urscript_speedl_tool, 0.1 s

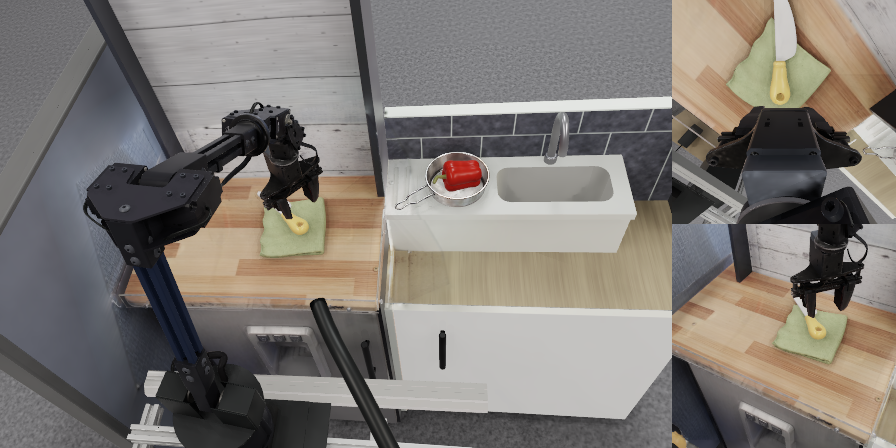R -150 630 532, -1 100 0, 77 1 64, 41. Camera 715, -12 79 61, 99 15 0

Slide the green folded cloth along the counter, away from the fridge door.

speedl(in_tool([0.000, 0.004, -0.005, 0.00, 0.00, 0.00]), a=5)
rq_move(64)
